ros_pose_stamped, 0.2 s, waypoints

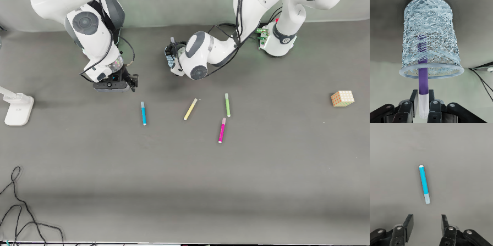R 374 -246 209, 0 0 -100, 0 -100 0, 44. L 66 -59 135, -83 -34 -44, 37 -93 1, 18. Camera 799 32 942, -34 -4 -94, 0 100 -4
right_pose: {position: {x: 0.3744, y: -0.2458, z: 0.2091}, orientation: {x: 1.000, y: 0.001, z: 0.002, w: 0.000}}
right_gripper: {position: 0.0437}
left_pose: {position: {x: 0.0661, y: -0.0589, z: 0.1348}, orientation: {x: 0.835, y: 0.160, z: -0.517, w: 0.104}}
left_gripper: {position: 0.0180}

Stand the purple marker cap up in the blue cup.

right_pose: {position: {x: 0.3744, y: -0.2459, z: 0.2090}, orientation: {x: 1.000, y: -0.002, z: 0.001, w: -0.001}}
right_gripper: {position: 0.0438}
left_pose: {position: {x: 0.0716, y: -0.0654, z: 0.1126}, orientation: {x: 0.839, y: 0.152, z: -0.514, w: 0.091}}
left_gripper: {position: 0.0318}
